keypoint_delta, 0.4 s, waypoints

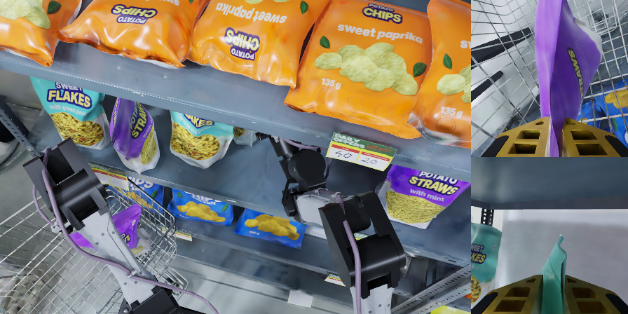R 59 808 550, -39 -41 82, 92 -15 37, 11. L -337 1173 395, 15 97 -19, -42 24 88, 5. Camera 1059, 0 89 45, 100 0 0

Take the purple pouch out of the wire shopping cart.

R504497589445490440418493446 L498484504499501504494505513
